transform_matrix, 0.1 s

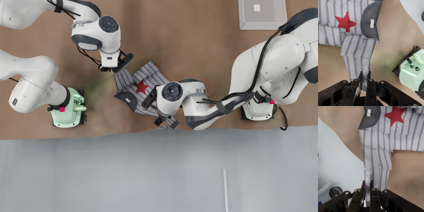R -138 -3 196, -11 8 -99, 78 -61 -14, 12. L 118 249 194, -12 19 -97, -70 68 22, 12. Camera -287 13 1303, 18 0 -98, -4 -100 -1
right matrix: 0.613 0.783 -0.107 -0.138 0.790 -0.607 0.084 -0.003 0.001 -0.136 -0.991 0.196; gripper: 0.012
left matrix: -0.702 -0.702 -0.120 0.118 -0.710 0.677 0.194 0.249 -0.055 0.221 -0.974 0.194; gripper: 0.012

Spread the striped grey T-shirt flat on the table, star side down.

right matrix: 0.585 0.804 -0.104 -0.125 0.811 -0.576 0.104 -0.052 0.024 -0.145 -0.989 0.245; gripper: 0.000
left matrix: -0.618 -0.774 -0.140 0.104 -0.786 0.601 0.147 0.233 -0.030 0.201 -0.979 0.250; gripper: 0.000
